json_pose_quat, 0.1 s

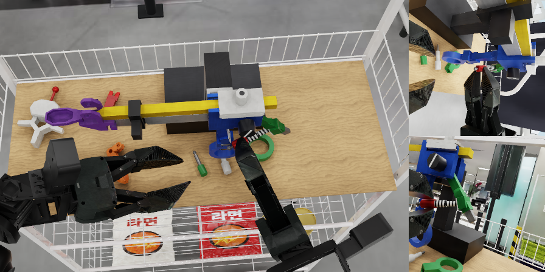R 523 -42 124, 95 31 -2, 6 -26 -96, 13. L 507 56 79, 24 -91 -34, -97 -26 0, 35. Camera 239 38 774, 43 -3 -90, -8 -100 0
{"right": {"position": [0.523, -0.042, 0.124], "rotation": [0.504, -0.629, 0.341, -0.483], "gripper": 0.013}, "left": {"position": [0.507, 0.056, 0.079], "rotation": [0.351, 0.649, -0.497, 0.456], "gripper": 0.035}}

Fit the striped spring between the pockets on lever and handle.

{"right": {"position": [0.525, -0.051, 0.128], "rotation": [0.505, -0.626, 0.335, -0.491], "gripper": 0.000}, "left": {"rotation": [0.350, 0.649, -0.497, 0.456], "gripper": 0.036}}
